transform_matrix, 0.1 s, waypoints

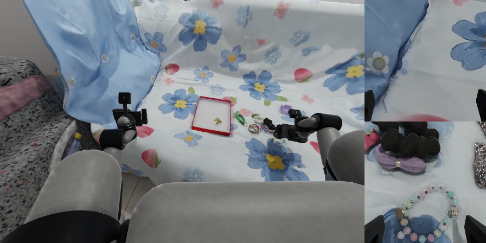R 482 -450 65, 46 -10 -88, -24 -97 -1, 70. L 540 272 181, 93 1 -37, 1 -100 0, 89. Base. Camera 60 62 617, 69 -1 -72, -1 -100 1
right matrix: 0.854 -0.239 0.463 0.482 -0.215 -0.971 -0.105 -0.450 0.474 -0.010 -0.880 0.065; gripper: 0.070
left matrix: 0.372 0.005 0.928 0.540 -0.002 -1.000 0.007 0.272 0.928 -0.005 -0.372 0.181; gripper: 0.089
base: 0.000 0.000 0.000

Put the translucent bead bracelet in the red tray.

right matrix: 0.856 -0.238 0.458 0.482 -0.211 -0.971 -0.111 -0.451 0.471 -0.001 -0.882 0.063; gripper: 0.075
left matrix: 0.371 0.004 0.929 0.540 -0.004 -1.000 0.006 0.272 0.929 -0.006 -0.371 0.181
